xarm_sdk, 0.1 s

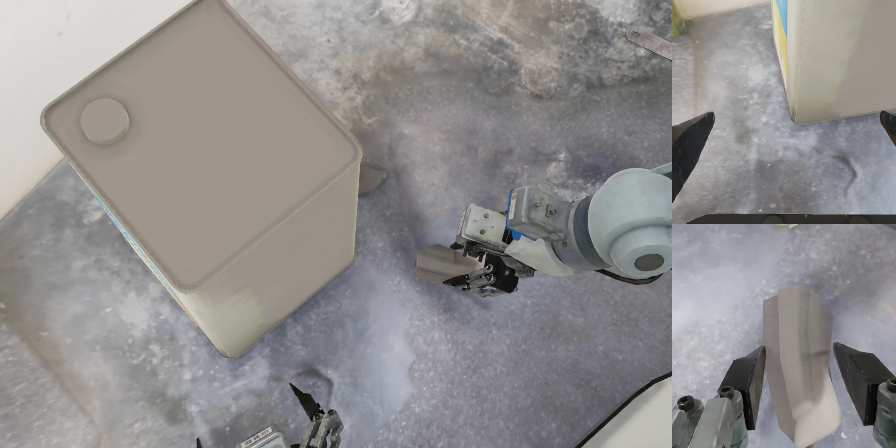R 292 -102 48, 40 31 -87, 59 -80 -1, 47. L 291 206 221, 79 -13 -60, -16 -99 0, 101. Camera 155 203 1102, 24 -21 -95, -64 -76 0
right.set_servo_cartesian([292.0, -102.4, 47.6, -179.1, -30.0, 36.0])
right.set_gripper_position(391)
left.set_servo_cartesian([290.9, 206.1, 220.7, -180.0, -53.4, -9.4])
left.set_gripper_position(850)

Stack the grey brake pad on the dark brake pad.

right.set_servo_cartesian([358.1, -114.3, 66.3, -180.2, -31.1, 43.1])
right.set_gripper_position(15)
